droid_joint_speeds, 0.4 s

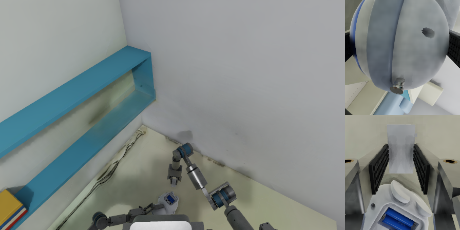R joints 153 -105 -116 -54 20 115 44, 447 -47 85, 0 4 -100, -17 -98 -4, 28. L joints 84 54 123 108 -75 -46 127, 272 40 66, 28 -81 -51, 39 -38 83, 88. Camera -64 -27 1299, 69 -1 -73, -2 -100 0

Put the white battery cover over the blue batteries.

[0.05, 0.11, 0.06, -0.32, 0.36, 0.31, -0.63, 0.75, 0.00, 0.00, 0.00, 0.00, 0.00, 0.00, 0.00, 0.50]
